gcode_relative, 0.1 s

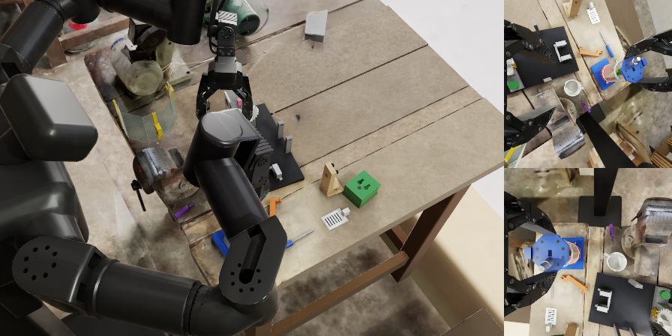R 370 -135 175, -3 2 -100, 100 6 -3, 72. L 436 76 186, -24 -33 -91, -87 48 5, 84. Camera 103 -640 1211, 27 47 -84, 87 -49 0

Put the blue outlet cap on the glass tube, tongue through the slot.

T1 G91 G1 X-1.0 Y0.3 Z-1.1 A0.0 B0.1 C0.0 S31.6
T2 G91 G1 X0.0 Y0.0 Z0.0 A0.0 B0.0 C0.0 S84.5
